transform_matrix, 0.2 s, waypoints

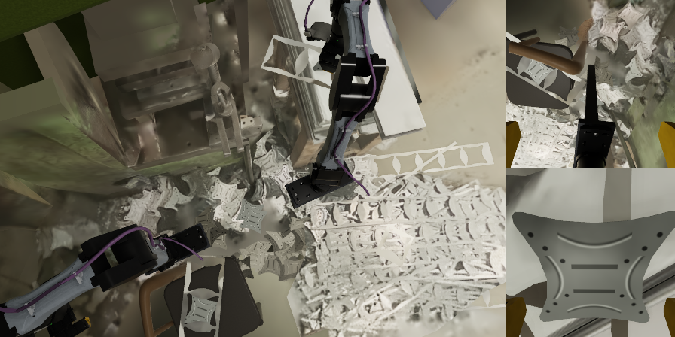R 335 -452 818, -5 -13 -99, 63 -77 7, 92. L -30 489 870, 0 -1 -100, 99 12 0, 93. Camera -72 17 1759, 19 -8 -98, -41 -91 0
right matrix: 0.773 0.633 -0.048 0.335 0.624 -0.771 -0.129 -0.452 -0.119 0.070 -0.990 0.818; gripper: 0.092
left matrix: -0.123 0.992 0.001 -0.030 0.992 0.123 -0.009 0.489 -0.009 0.000 -1.000 0.870; gripper: 0.093

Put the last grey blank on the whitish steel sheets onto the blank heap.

right matrix: 0.775 0.631 -0.049 0.334 0.623 -0.774 -0.116 -0.451 -0.111 0.059 -0.992 0.816; gripper: 0.093
left matrix: -0.123 0.992 0.002 -0.030 0.992 0.123 -0.010 0.489 -0.010 0.001 -1.000 0.870
